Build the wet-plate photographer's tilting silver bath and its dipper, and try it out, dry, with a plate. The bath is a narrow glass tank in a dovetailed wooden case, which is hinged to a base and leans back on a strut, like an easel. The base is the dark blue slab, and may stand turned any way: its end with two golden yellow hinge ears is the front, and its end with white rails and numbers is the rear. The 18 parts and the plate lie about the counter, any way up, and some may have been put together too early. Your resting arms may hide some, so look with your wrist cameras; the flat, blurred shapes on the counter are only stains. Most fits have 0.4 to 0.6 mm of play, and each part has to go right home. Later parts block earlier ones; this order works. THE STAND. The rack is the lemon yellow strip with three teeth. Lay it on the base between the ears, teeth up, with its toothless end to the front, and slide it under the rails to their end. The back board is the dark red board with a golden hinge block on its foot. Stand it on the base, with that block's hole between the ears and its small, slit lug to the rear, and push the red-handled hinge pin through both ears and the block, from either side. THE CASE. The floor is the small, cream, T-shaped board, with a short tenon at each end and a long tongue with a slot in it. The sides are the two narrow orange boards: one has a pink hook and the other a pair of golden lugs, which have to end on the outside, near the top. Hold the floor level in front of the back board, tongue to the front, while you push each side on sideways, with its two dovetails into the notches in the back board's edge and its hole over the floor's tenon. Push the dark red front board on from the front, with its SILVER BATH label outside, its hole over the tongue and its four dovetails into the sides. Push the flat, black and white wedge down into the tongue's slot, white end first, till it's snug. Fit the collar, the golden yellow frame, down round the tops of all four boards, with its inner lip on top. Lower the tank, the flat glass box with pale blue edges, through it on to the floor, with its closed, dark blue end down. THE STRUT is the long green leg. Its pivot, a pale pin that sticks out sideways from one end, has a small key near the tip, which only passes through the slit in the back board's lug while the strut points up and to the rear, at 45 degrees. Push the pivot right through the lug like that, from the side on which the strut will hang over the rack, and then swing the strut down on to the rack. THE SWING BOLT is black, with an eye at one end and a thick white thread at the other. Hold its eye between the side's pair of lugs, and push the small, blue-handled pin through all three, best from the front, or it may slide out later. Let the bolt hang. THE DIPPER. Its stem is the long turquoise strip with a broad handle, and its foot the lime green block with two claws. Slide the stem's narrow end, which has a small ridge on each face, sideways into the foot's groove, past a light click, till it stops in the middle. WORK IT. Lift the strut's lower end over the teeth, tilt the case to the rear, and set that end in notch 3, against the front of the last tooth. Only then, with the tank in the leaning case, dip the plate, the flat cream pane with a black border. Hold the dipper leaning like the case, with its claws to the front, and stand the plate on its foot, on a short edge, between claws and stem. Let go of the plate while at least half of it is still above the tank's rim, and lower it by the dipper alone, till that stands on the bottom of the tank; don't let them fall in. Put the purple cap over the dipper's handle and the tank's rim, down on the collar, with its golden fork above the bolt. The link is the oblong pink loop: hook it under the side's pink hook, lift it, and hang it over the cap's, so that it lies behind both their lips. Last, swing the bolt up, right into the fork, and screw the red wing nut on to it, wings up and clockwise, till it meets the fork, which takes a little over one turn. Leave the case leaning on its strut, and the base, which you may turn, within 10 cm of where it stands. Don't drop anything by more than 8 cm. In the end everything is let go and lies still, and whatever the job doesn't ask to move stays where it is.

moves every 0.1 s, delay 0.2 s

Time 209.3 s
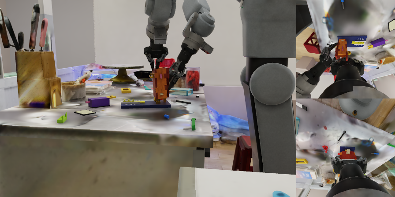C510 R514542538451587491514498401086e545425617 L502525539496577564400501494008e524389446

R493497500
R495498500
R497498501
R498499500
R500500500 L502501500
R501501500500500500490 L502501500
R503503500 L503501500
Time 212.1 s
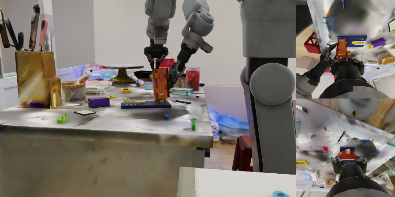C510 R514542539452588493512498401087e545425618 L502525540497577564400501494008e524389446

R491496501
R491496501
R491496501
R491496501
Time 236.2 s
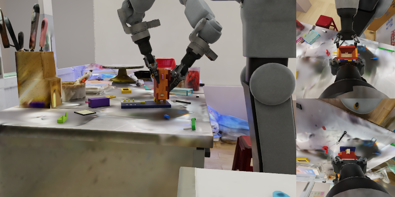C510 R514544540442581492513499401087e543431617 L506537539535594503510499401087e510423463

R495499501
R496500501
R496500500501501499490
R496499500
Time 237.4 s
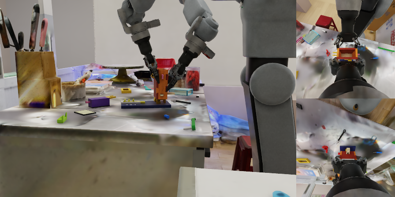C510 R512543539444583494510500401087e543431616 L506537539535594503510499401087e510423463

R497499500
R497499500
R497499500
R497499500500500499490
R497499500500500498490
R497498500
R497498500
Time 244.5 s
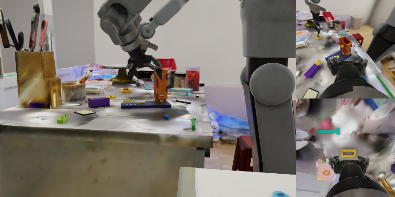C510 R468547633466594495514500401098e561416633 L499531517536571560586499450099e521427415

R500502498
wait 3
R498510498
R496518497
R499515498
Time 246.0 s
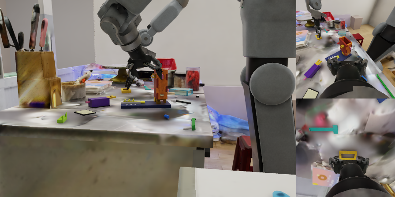C510 R466558631467594495515500401098e556423630 L499531517536571560586499450099e521427415

R498504500
R499504500
R499504500
R499505500
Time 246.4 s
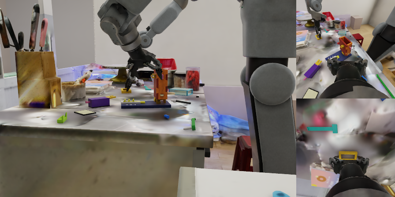C510 R465559631467594496515501401098e555425629 L499531517536571560586499450099e521427415

R499503500500500500460
R499501500500500500460
R499499500500500500460
R500500500500500500460
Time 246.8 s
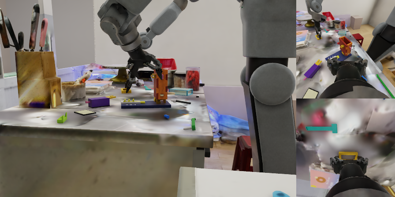C510 R465560631467594495515500401093e554426629 L499531517536571560586499450099e521427415

R500500500500500500460
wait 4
R500492500
R500484500
R499471500
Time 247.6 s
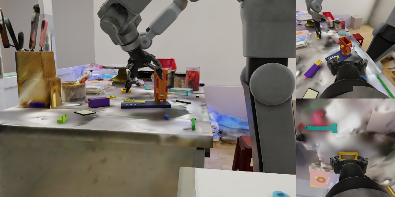C510 R465560631467594495515500401093e555424629 L499531517536571560586499450099e521427415

R501465501
R507461487
R514461473500501501490
R520465459
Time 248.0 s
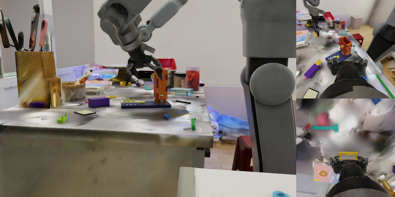C510 R465547630466594496514501401093e559416630 L499531517536571560586499450099e521427415

R522469456
R519475460e509472494
R517480465499500499490e505475492
R516483471
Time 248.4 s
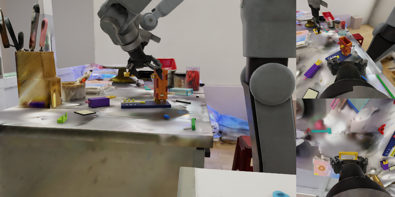C510 R473533612466594495513500401093e565404631 L499531517536571560586499450099e521427415

R516484470
R515484468
R515484468
R515485468
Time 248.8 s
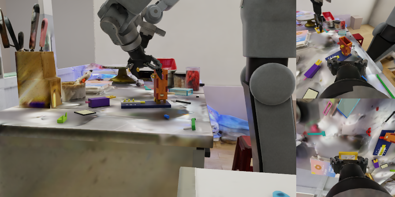C510 R478528602467594496512500401093e567397629 L499531517536571560586499450099e521427415

R515486467
R515486467
R516486468501500500490
R516487468
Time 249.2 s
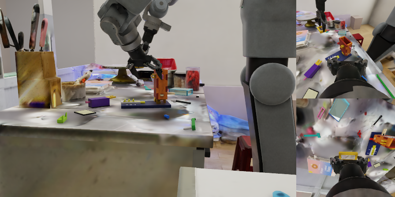C510 R484522589467594496512500401093e568392626 L499531517536571560586499450099e521427415

R516488466
R516488467
R516488467
R515489468
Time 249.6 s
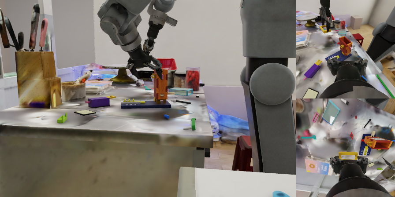C510 R490517577467594497511500401093e567388622 L499531517536571560586499450099e521427415

R516491468
R516491467
R516492467500500500490
R516493467
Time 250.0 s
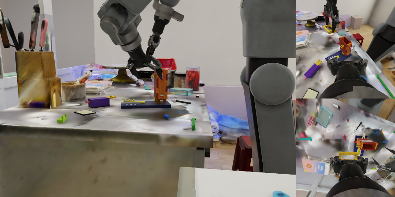C510 R496513562467594497510500401093e565383615 L499531517536571560586499450099e521427415

R517495468
R516496470e492499489
R515498471e489502489
R515502471
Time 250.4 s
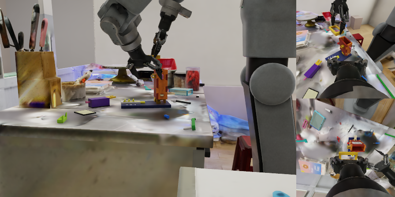C510 R501511551466594497510500401093e563381610 L499531517536571560586499450099e521427415

R511502481
R509504486
R509506486500501500490e488511496
R509506489e489513501
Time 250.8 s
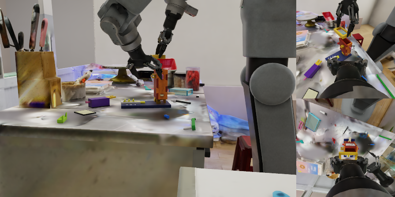C510 R505511542466594496510500401093e559382606 L499531517536571560586499450099e521427415

R506510493
R502511497
R502511499
R501509500e492514505
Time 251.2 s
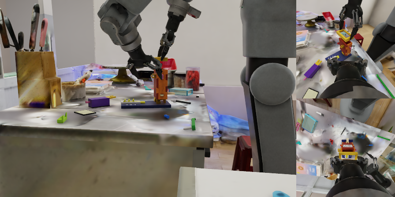C510 R507515538466594496510500400093e555386606 L499531517536571560586499450099e521427415

R500508501e493516508
R500507500
R499505501
R499505501
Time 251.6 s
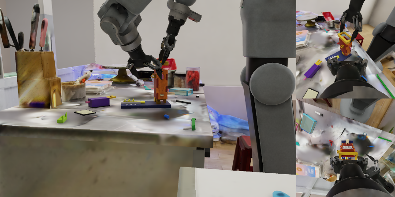C510 R507518538467594496510500401093e553390607 L499531517536571560586499450099e521427415

R500506501
R500506501e496512506
R500503501e497511507
hold
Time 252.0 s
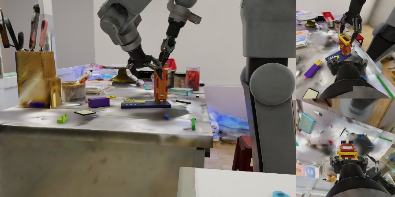C510 R507520538466594497510500401093e552392607 L499531517536571560586499450099e521427415

hold
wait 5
R500499501498500495490
R500497502496500490490
R496497502496501492490
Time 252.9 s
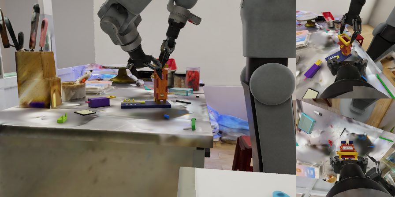C510 R508521538470595496511499401093e552394609 L499531517536571560586499450099e521427415

R496499502497501494490
R499502500498500497490
R498502500
R500502500
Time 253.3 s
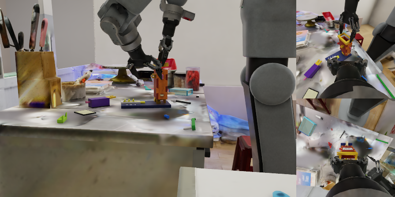C510 R507520539479597492510494401093e553395612 L499531517536571560586499450099e521427415

R501502500
R501503500
R501503500
R502502500
